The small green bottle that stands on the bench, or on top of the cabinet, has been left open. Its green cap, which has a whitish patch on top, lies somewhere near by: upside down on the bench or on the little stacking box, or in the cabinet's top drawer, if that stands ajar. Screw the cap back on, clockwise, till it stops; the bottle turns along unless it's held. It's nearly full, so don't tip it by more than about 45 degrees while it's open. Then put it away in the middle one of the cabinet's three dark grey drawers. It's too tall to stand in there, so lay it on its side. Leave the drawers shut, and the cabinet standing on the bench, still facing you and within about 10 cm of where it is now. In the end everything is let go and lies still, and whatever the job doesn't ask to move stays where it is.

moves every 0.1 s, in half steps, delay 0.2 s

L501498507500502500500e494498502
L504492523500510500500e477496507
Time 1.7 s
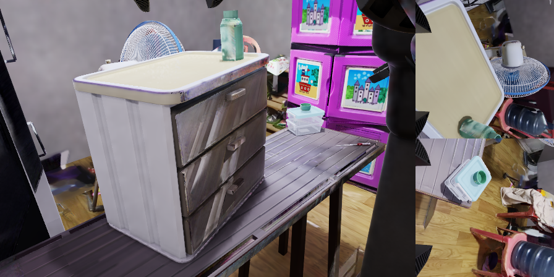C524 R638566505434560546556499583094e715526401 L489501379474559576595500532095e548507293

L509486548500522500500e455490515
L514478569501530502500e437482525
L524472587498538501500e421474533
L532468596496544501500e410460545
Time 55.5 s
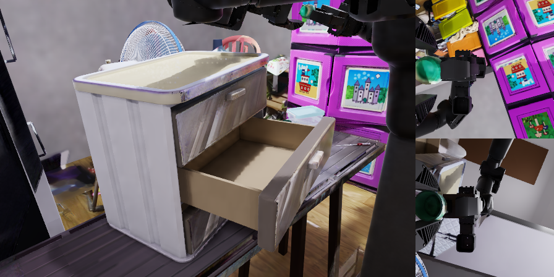C524 R574505480420483443450466580038e694487503 L576505481581516557532407481057e498490369

L502500499500500500490
L502500499500500500491
L502500499500500500491
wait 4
R498500501500500500533
R498500501500500500533
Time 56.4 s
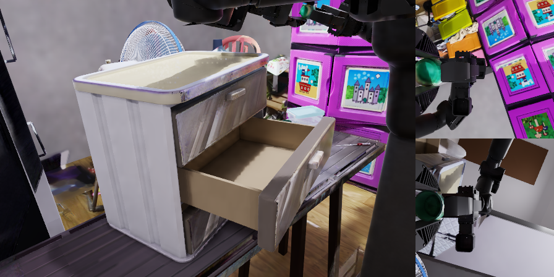C524 R574505480420483443450466580038e694487503 L576505481580517557533407481038e498490369

R500498500498500501526
R500498500498500501510
hold
hold
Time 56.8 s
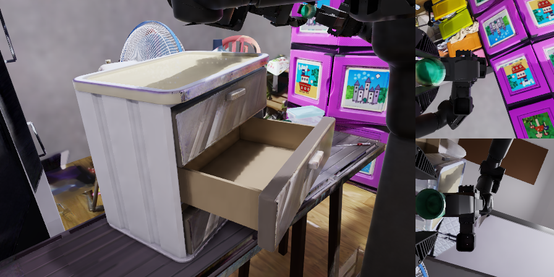C524 R574505480420483443450466580069e694487503 L577505481581517557532407481038e498490369

hold
hold
R524510516499502498517
R547520531500504497517
R547524536500506497514
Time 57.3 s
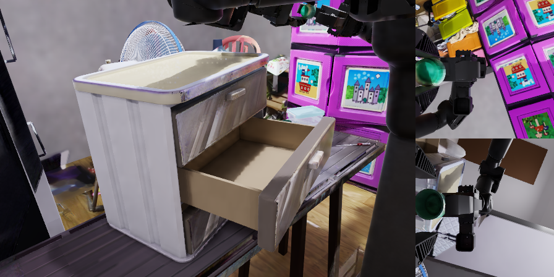C524 R574505480420483443450466580071e694488503 L577505481581517557532407481038e498490369

R520542514496512493506
R502564496492520488500
R500572484491520487500
R499570483492518488500
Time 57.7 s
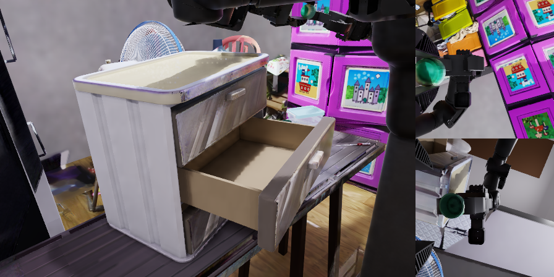C524 R580512485415485449455469584087e700490499 L577505481581517557533407481038e498490369

R496570483492518488500
R496574483493520485500
R494574481493520485500
R497570481491518487500
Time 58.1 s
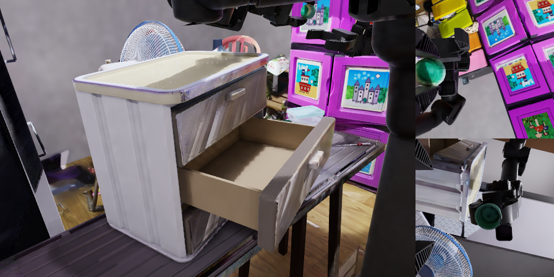C524 R579527483407491464467476591087e702492498 L577505481581517557533407481038e498490369

R496572480491518487500
R496572480491520487500
R496572477491518487500
R497572479494518487500
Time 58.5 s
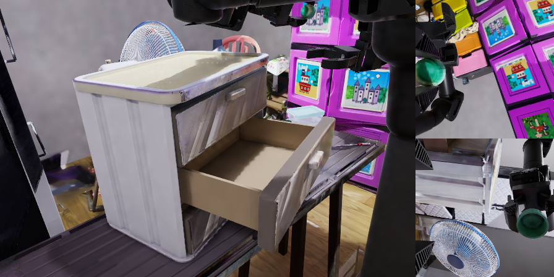C524 R578542481402499479480484597087e700495499 L577505481581517557533407481038e498490369

R496574480494518487500
R496572480491518487500
R496572480491518487500
R496572480494520487500
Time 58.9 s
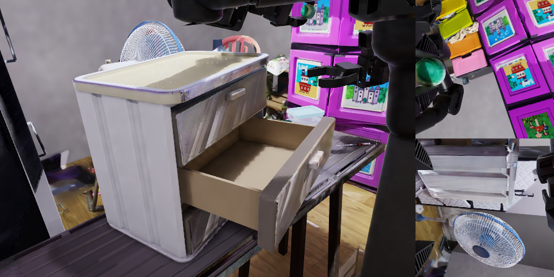C524 R577557478400507494494490599087e694500501 L577505481581517557533407481038e498490369

R494572481494520487500
R494570481492518488500
R494572481492518488500
R494574481493520485500
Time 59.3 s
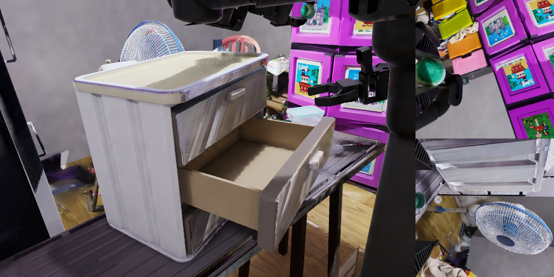C524 R576571475402517509509495599087e686508503 L577505481581517557533407481038e498490369

R496566483494518487500
R497540487496510493500
R498534491496508495500
R498534494498510494500
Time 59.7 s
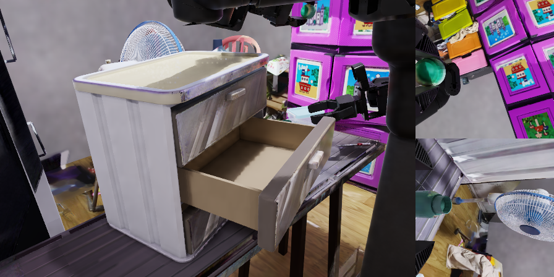C524 R575585472406526521522498598087e678517502 L577505481581517557533407481038e498490369

R498532491498510494500
R498526494496508495500
R498522494497504497500
R497516497500504497500
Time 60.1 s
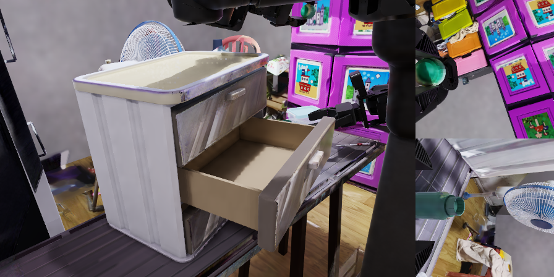C524 R574591471409530527528499596087e675522500 L577505481581517557532407481038e498490369

R499514498500504497500
R499512498499504498500
R499510498
R497508497499502498500
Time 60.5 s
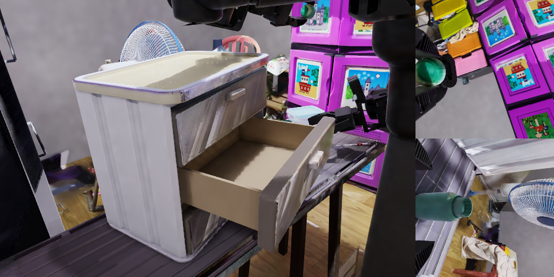C524 R574595471410532530531499595087e673525499 L577505481581517557532407481038e498490369

R499510498
R500508497499502498500
R500504500
hold
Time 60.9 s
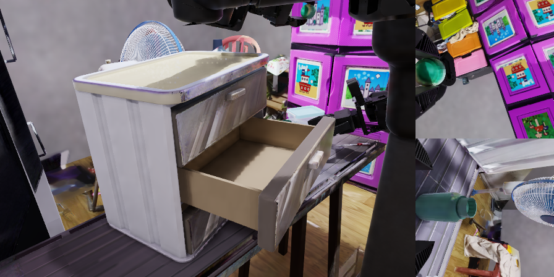C524 R574597470411533531533500594087e672526498 L577505481581517557532407481038e498490369

hold
hold
R481522506
R465542514
R467538517
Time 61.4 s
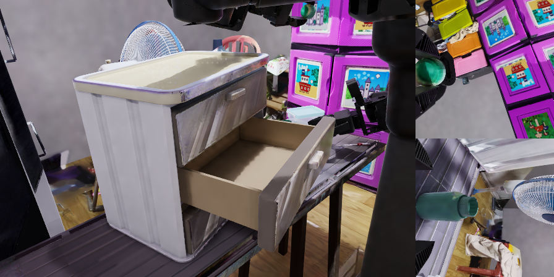C524 R573598471411534531533500594087e671527498 L577505481581517557532407481038e498490369

R472530516
R470524515
R472520513
R482512510
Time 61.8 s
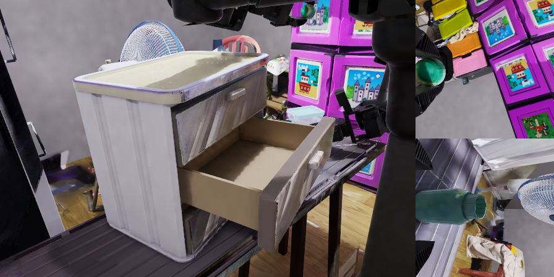C524 R566605473411534531533500594087e666531496 L577505481581517557532407481038e498490369

R485508507
R484508506
R485506505
R490506506
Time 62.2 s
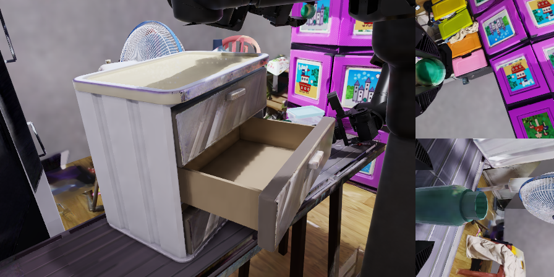C524 R562608475411534531533500594087e663533494 L577505481581517557532407481038e498490369

R491506505
R493504504
R491504502
R491504505
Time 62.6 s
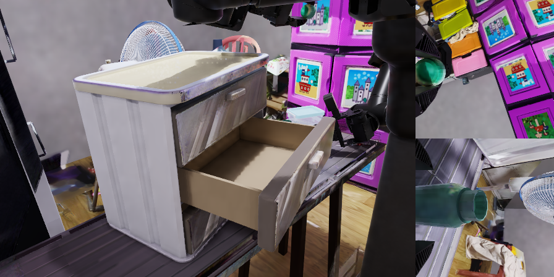C524 R560609476411534531533500594087e662534494 L577505481581517557532407481038e498490369

R493504504
R497502503500500500460
R500500500500500500460
R500500500500500500460
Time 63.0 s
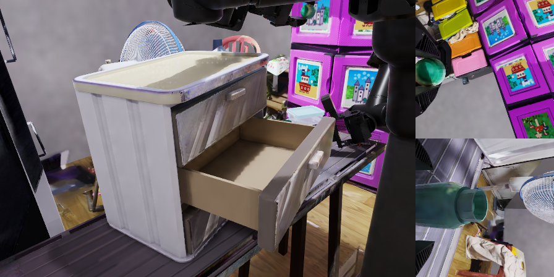C524 R559610476411534531533500594085e661535493 L577505481581517557532407481038e498490369

R500500500500500500475
R500500500500500500487
R500500500500500500487
R500500500500500500487
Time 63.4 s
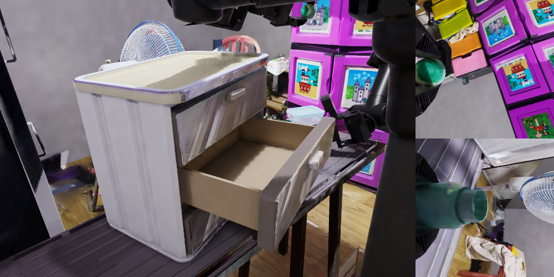C524 R559610476411534531533500594053e661535493 L577505481581517557532407481038e498490369

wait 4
R500490500 L496512501498498507490
R500482500 L491524502495496512490
R498474501 L488526502495496515490
R498474501 L487526500495496515490
R498478501 L490520501495496512490
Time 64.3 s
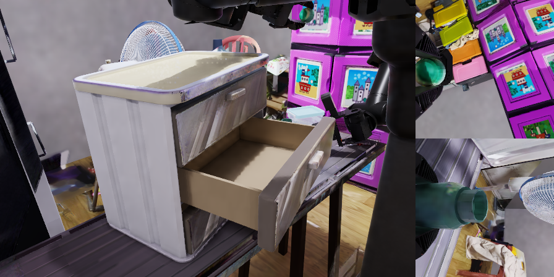C524 R559608476412534531533500594053e661534494 L576508482578523558538409484038e498490369

R500476506503498500490 L490520501493496514490
R501472507506496498490 L488524502493494514490
R501468510506496498490 L490524501493496514490
R501466507506496498490 L490526501492496515490
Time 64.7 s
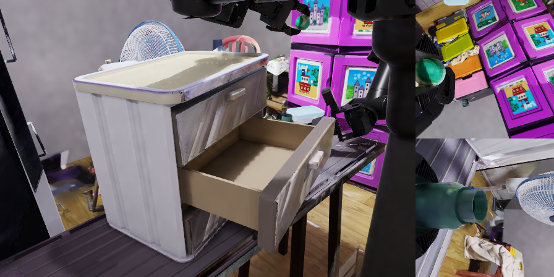C524 R559604477411535531533499595053e662531496 L573514482574533559547413490038e498488369

R500476506 L493516501495496512490
R499476508503496497490 L496514501495498510490
R502476512506494495490 L494518500493498511490
R502470514509494495490 L491520502493496514490
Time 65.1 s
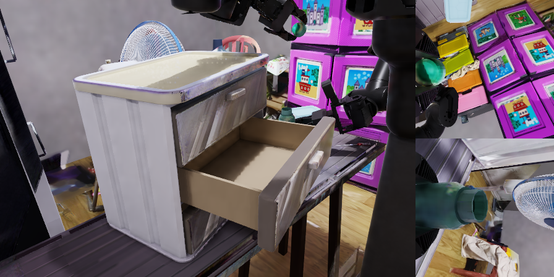C524 R559599478411536530530495595053e664526500 L571518483568543559556417496038e498486369

R502470512509494495490 L490518503493496514490
R500470513507494496490 L496518501493498514490
R502470514507494496490 L494518502493498514490
R503472516506494495490 L493516504492496512490
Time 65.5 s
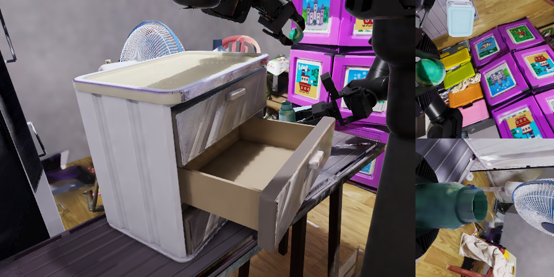C524 R560594480412538528526488596053e666519503 L569523483562552558563423502038e498485371

R502470514506494495490 L490516503492496512490
R500470516509494495490 L490518503493496514490
R502472514507494496490 L493516504492498512490
R501472517507494496490 L494514502492498512490
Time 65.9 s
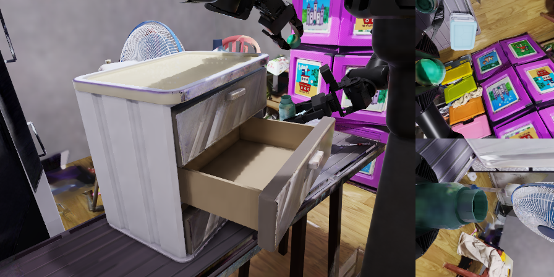C524 R560589483412540526521483596053e669513505 L567527483555561557570429508038e498483373

R503474519508494494490 L490516503493498514490
R500472518509494495490 L491516505492498512490
R501470517509494495490 L493516504490496513490
R503474516506496495490 L493514504492496512490
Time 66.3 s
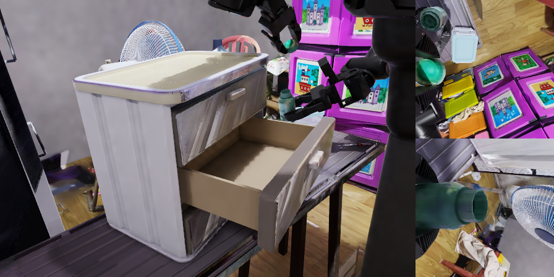C524 R561584486413543524515477596053e671507507 L566530484549569554576436513038e499480376

R501474517507496496490 L494512502493498511490
R501476517507494496490 L491514502492498512490
R500476518507494496490 L491512505493498511490
R501478517506496498490 L494510505495498510490
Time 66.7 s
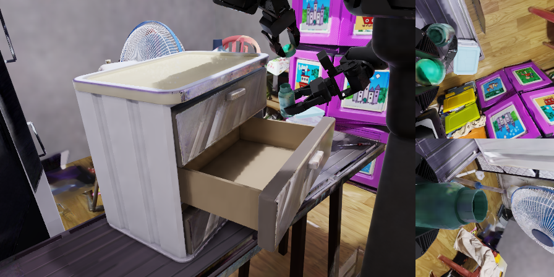C524 R562580489414545523511471595053e674501508 L564534484541576550581444518038e500478380

R502480514505496496490 L493510504495498510490
R500484513505496496490 L494508502494500508490
R499484511 L494506502495500507490
R501488510504498499490 L494506502497498505490
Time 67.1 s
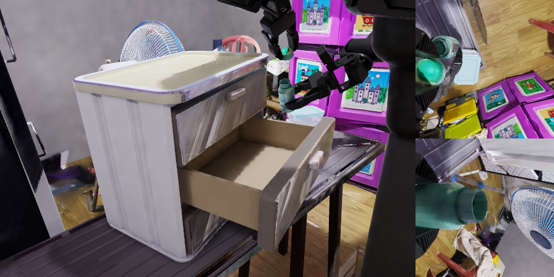C524 R562577492415547522506467594053e677497508 L563536485535581547585451521038e501477383

R502488509503496497490 L496506501497498505490e502506509
R499486508503496497490 L497506503497498505490
R501486510 L500504503497500505490
R501488507504498499490 L498504501
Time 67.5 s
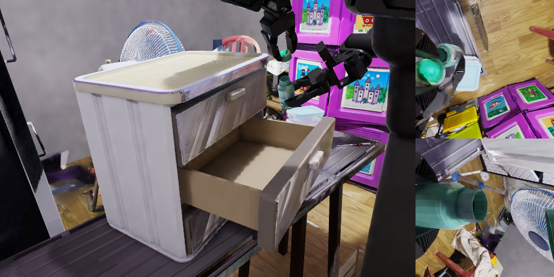C524 R563575494415548521503465594053e678495508 L562538485531584545586456524038e502476385

R501490507 L496504501497500503490
R499490508 L496504501495498504490
R501490507502498499490 L497504503497498505490
R501490507503498497490 L497504503
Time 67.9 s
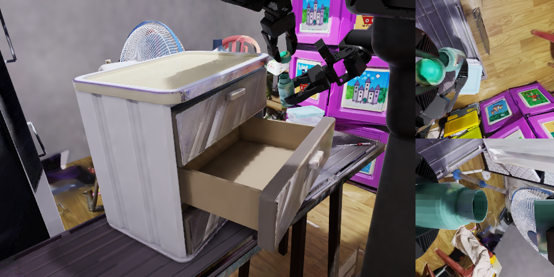C524 R563573495415549521502463593053e679493508 L561539485529586543587458525038e503476387

R499490508 L496504501498500504490
R501490507503498500490 L496504501497500505490
R501490507 L497502503497500505490e502512509
R501490507503498497490 L497502503e501514507
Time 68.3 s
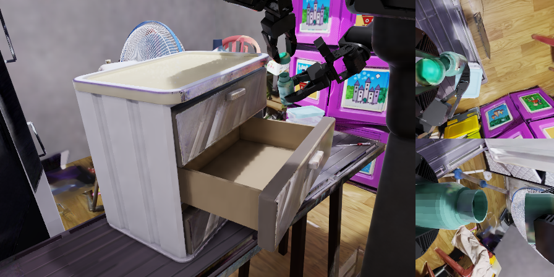C524 R563572496416550520500462593053e680492508 L561540485526587541588461526038e503476389

R501492507 L500504503498500501490
R498490507503498500490 L498504501498500504490
R498494504
R500494503
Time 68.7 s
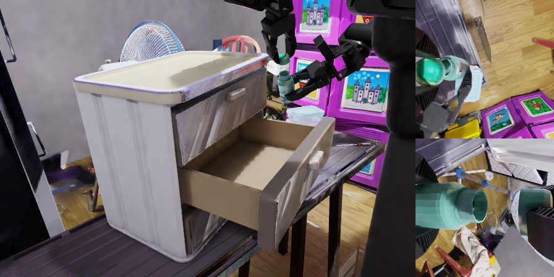C524 R563571498416551520498461592053e681491508 L560540486524589540589464527038e504477390

R500496503
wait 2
L501510502498500501504
L503520503
L502524506
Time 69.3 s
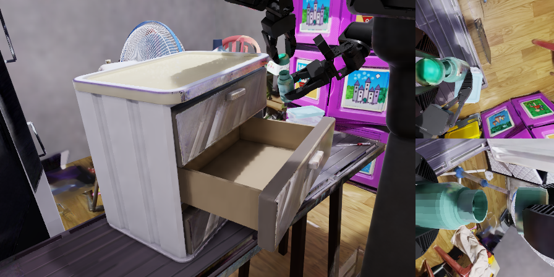C524 R563570498416551520498460592053e681490508 L560541486523589539590465527038e504477391

L501524507
L501516504
L501514504
L502516506
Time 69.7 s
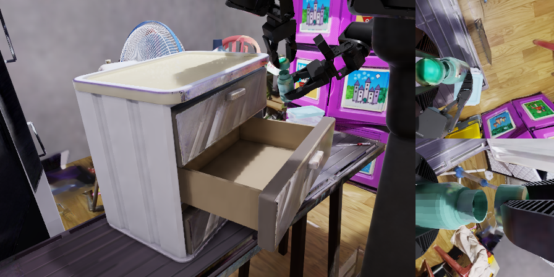C524 R563570498416550520498460592053e681490508 L561545487523589539590466527038e504478392

L501516504
L501514504e501520504
L501514507e500520506
L504514505
